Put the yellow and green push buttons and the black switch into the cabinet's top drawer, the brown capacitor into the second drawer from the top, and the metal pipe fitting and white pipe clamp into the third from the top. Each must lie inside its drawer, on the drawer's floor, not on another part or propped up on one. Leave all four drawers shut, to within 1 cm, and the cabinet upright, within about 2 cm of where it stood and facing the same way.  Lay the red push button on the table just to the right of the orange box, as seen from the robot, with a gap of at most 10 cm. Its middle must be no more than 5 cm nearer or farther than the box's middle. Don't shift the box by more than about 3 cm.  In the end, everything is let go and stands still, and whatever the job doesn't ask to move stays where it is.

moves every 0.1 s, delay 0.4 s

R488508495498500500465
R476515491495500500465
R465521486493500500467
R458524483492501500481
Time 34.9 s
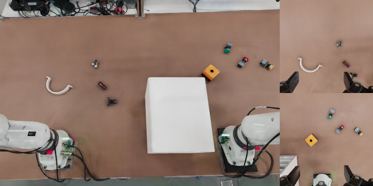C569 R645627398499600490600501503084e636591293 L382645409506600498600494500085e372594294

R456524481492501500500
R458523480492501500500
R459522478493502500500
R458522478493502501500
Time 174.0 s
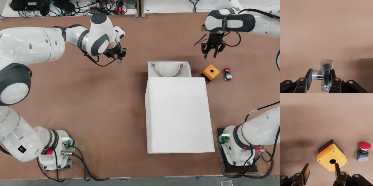C569 R604725397506593465600496505050e626602321 L464724394509599509600491498036e397602305

R454517518487501505500 L543494503501497504490
R455517518487501505500 L542495503501497505490
R454517518487502505500 L543495503502497505490
R454517518487502505500 L545495503502497504490
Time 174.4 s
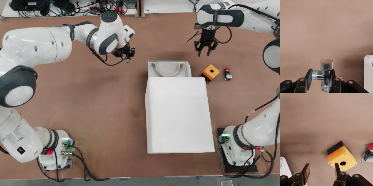C569 R595727402506590457600496505050e622609330 L477720392510599509599490498036e401603305

R455517517487502505500 L543495504502497504490
R465516513490502506500 L544496504502496504490
R474515509492502506500 L545496504502496504490
R482513504494502506500 L544498505502496504490
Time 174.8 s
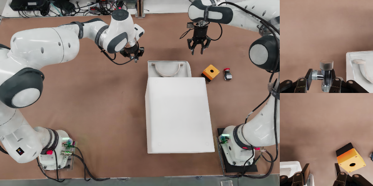C569 R586728406507586450600495505050e618618338 L490716390511599509599489498036e405606306

R486509500494502506500 L545499504502496504490
R486507498494502506500 L546500504503496504490
R487507498495502506500 L545502505503496505490
R487509498495502506500 L547503504503496504490
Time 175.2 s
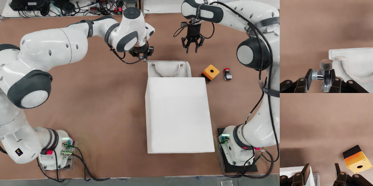C569 R580730409508584446600494506050e614628345 L503712388512599508599488499036e410609307

R487510497495502506500 L548505504503496504490
R487510497495502506500 L547506505503496504490
R487510497495502506500 L546513506503496504490
R487510497495502506500 L547520506503496504490
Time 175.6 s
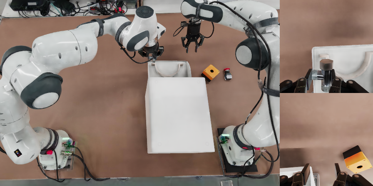C569 R579730410508583445600494506050e614629345 L517709385513599508599487499036e417615309

R487510497495502506500 L542524507504495504490
R489510498495502505500 L531536508504495504490
R493508499496501504500 L520545509504496504490
R497504501498501503500 L511548510504496504490
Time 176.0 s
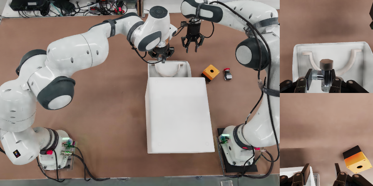C569 R579730410507583445600495506050e614629345 L530708383514599507599486499036e424623310

L506537511504496503490
R499498500 L505532512505496503490
R499497500 L504527511505496502490
R499497499 L503525511505496502490
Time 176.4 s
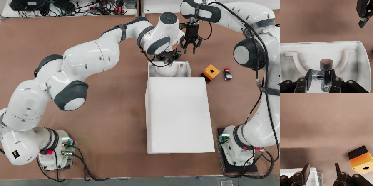C569 R576732409504582442600498504050e614632347 L539715382513599507599487499036e431632312

R499497499 L503524510505496502490
R499498498 L501523509505496503490
R499498498 L501522509505496503490
R499498498 L501520509505496503490
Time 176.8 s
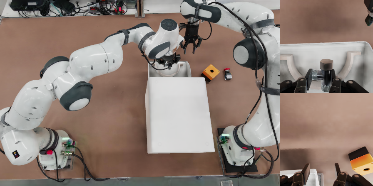C569 R576733410503581442600498504050e614633348 L540725383513599506599488499036e433637314

R500498498 L501520509505496502490
R500498498 L501519509505496502490
R500498499 L500519508505496503490
R500498499 L499516507504496503490
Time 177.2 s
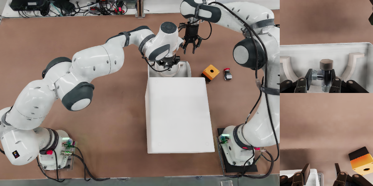C569 R576733410503581442600498504050e614633348 L540729383512599506599488500036e433639314

R500498499 L499513507504496503490
R500498499 L500511508505496503490
R500498499 L500510508505496502490
L500510508505497502490
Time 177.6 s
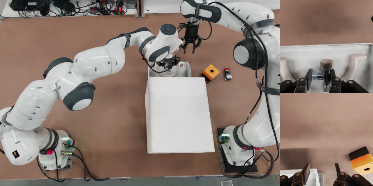C569 R576733410503581442600499503050e614633348 L540732383513599506599487500036e434640314

L500510508504497503490
L499511507504497503490
L499511507504497503490
L499510507504497503490
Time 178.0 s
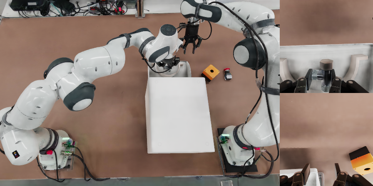C569 R576732409503581442600499503050e614633348 L540732383513599507599487500036e434640315

L499510507504497503490
L499510507504497503490
L499510507504497503490
L499510507504497503490
L500509506504497502490
L502506504503498501490
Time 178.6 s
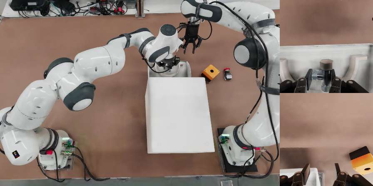C569 R576732409502581441600500503050e614633348 L540732383513599507599487500036e434640315

L504503502
L503500502
L503499502
L502499502
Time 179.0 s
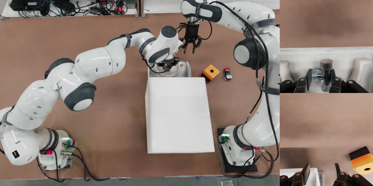C569 R576732409502581441600500504050e614633348 L539734385510599509599489502036e434641315

L502500502
L502500502
L502500502
L502500502
L502500502
L502500502
L502500502
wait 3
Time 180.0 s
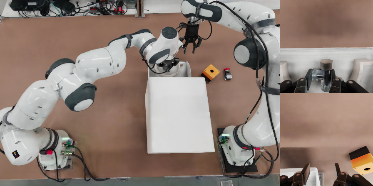C569 R576732409502581442600500504050e614632348 L540735385510599510599489502036e435642315

hold
hold
L500500500500500500526
L500500500500500500526
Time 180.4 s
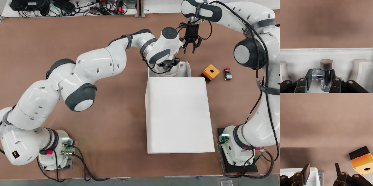C569 R576732409502581442600500504050e614632348 L540735385510599511599489502036e435642315

L500500500500500500526
L499500500500500501519
L499501500500500501508
hold
L498502499
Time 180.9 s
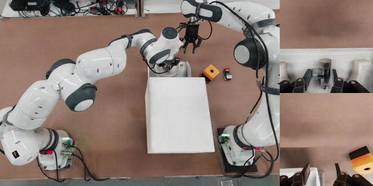C569 R576732409502581441600500504050e614632348 L540735385511599511599489502048e435642315

L498501499
L498501499
L498501500
L497501500
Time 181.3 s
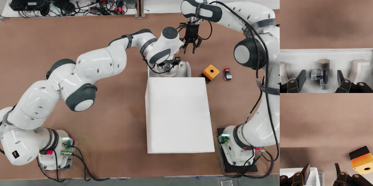C569 R576732409502581441600500504050e614632348 L541734385511599511599489502062e435642315

L497501500
L497486500
L497471500
L496458499
L493460497
L483459494498500503500
L473460492498500503500
L465459491497500504500
L465470490497500504500
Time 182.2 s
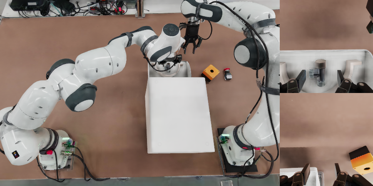C569 R576732409502581441600500504050e615632348 L542730386512599512599488502062e435642315

L455479488496500504500
L446488486495501505500
L438493485495501505500
L445495485495502504500
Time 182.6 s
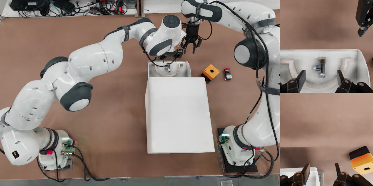C569 R576732409502581441600500504050e615632348 L541718387512598513599487503062e433637313

R493502500 L444494484496503503500
R487503499 L443493483496503502500
R481503499501500500500 L439493482495503502500
R481504499 L446494482495503501500
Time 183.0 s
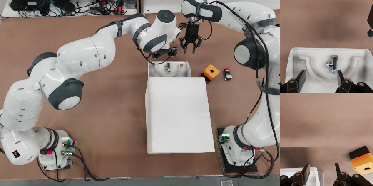C569 R576732409502581441600500504050e614632348 L530712386508599511599491505062e427627312

R479504499 L445493482495503501500
R478505499501502500500 L444493480495504501500
R476505500 L442493479495504501500
R479505501 L450494480495503500500
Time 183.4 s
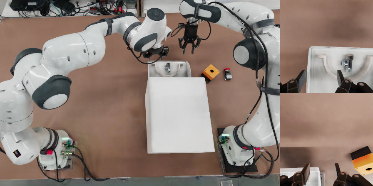C569 R574732409503581442600500505050e613632347 L517711385505599509600494506062e420618309

R478506501501502499500 L449493480495503500500
R477506501 L447493479495503500500
R474507502 L443493479494503500500
R477507502 L451494479495503499500
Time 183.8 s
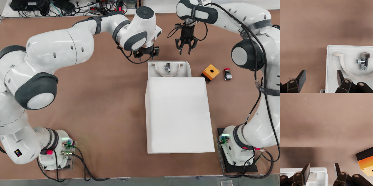C569 R569732408503582443600500506050e612632347 L506709384503600508600497506062e414611307

R475508504501503500500 L450494479495503499500
R474508505501503501500 L449494477494503498500
R472509504501503501500 L445494477494502499500
R476508504500503500500 L453494478494502498500
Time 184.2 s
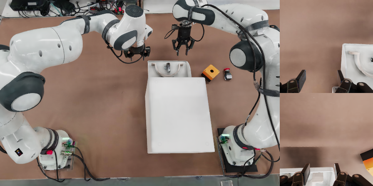C569 R565733407504583444600500507050e609632346 L493708383500600506600500506062e407606304

R471508504500503500500 L467495479495502497500
R465509504501503500500 L480497479495503497500
R459510504501503501500 L489499480496503497500
R456511503501503500500 L493501481496503497500
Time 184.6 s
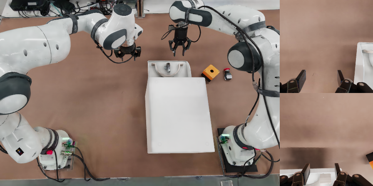C569 R559734406504584446600500507050e607633345 L479706381497600504600502506062e400601300

R458511500 L495501483496503497500
R460512498500503500500 L495500483496503497500
R470510492497503501500 L495500483496503497500
R478509486495503501500 L495500483496503497500
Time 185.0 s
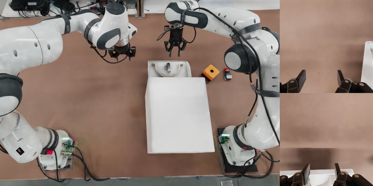C569 R551734405504585447600500507050e604635345 L474705380497600504600503506062e396598298

R487507481493503501500 L495500483496503497500
R493505476491504500500 L495500483496503497500
R496504465490503499500 L495499485497502497500
R497502455490503499500 L496499490498501498500
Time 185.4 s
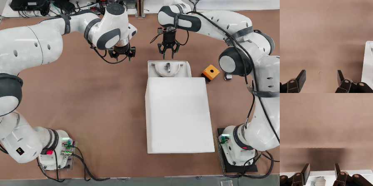C569 R542736403504585448600499507050e600638345 L474705380497600503600503506062e396598298

R498500459491503499500 L497498495
R499497455492503499500 L499499498
R500495452492503500500
R500495460494503500500
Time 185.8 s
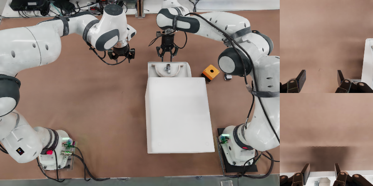C569 R540738397503583444600500506050e600639345 L473705377498600501600502504062e395598297

R500495456493502500500
R500495453492502500500
R500495460493502500500
R500495457493502500500
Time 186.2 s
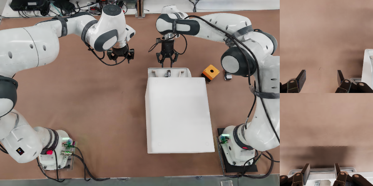C569 R540739385504578437600500506050e600634342 L473705376499600501600501504062e394597296

R500495454493502500500
R500495462494502500500
R500495458494502500500
R500494456493502500500
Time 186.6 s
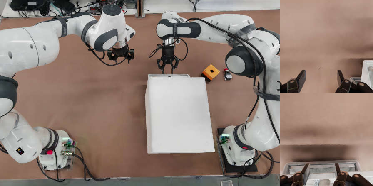C569 R540739374504574433600500506050e601629340 L473705376499600500600501504062e394597296

R499494462494502500500
R499494463493502500500
R499493466493502500500
R498494472494502500500
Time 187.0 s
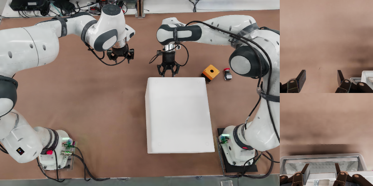C569 R541740363504570429600500506050e602625337 L473705376500600500600500504062e394597296

R498494475494501500500
R497493477495501500500
R497493482496501500500
R497493484497501501500
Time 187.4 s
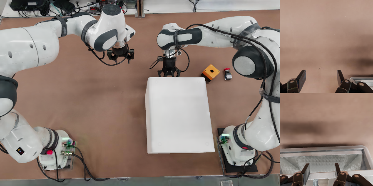C569 R541740353504566425600500505050e603622335 L473705376500600500600500504062e394597296

R497493486
R497493486
R497493486
R497493488
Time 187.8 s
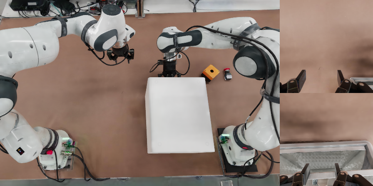C569 R542740348505563422600499505050e603621334 L473705376500600500600500504062e394597296

R496494488
R496494487
R496494489
R496494491
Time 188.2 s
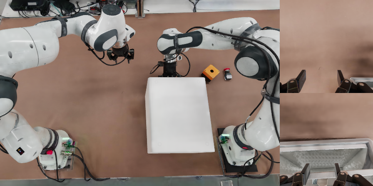C569 R542740345505563422600499505050e603620334 L473705376500600500600500504062e394597296

R496494493
R496494494
R496494494
R496494494
